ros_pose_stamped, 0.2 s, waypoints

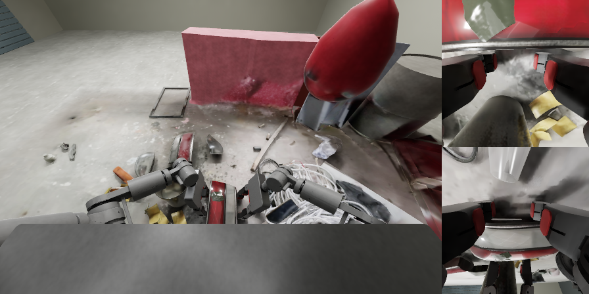R 458 -118 22, 0 33 -94, -100 3 1, 106. L 470 98 26, -3 -16 -99, -99 15 0, 106. Base. Camera 136 2 995, 64 0 -77, 0 -100 0
right_pose: {position: {x: 0.4580, y: -0.1185, z: 0.0224}, orientation: {x: -0.688, y: 0.706, z: 0.119, w: 0.118}}
right_gripper: {position: 0.1060}
left_pose: {position: {x: 0.4696, y: 0.0978, z: 0.0255}, orientation: {x: 0.651, y: -0.754, z: 0.052, w: 0.062}}
left_gripper: {position: 0.1057}
base: {forward: 0.0000, left: 0.0000, turn_left: 0.000}

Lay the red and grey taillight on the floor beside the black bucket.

right_pose: {position: {x: 0.4577, y: -0.1194, z: 0.0240}, orientation: {x: -0.688, y: 0.706, z: 0.119, w: 0.118}}
left_pose: {position: {x: 0.4696, y: 0.0976, z: 0.0257}, orientation: {x: 0.651, y: -0.755, z: 0.052, w: 0.063}}
left_gripper: {position: 0.1052}
base: {forward: 0.0000, left: 0.0000, turn_left: 0.001}
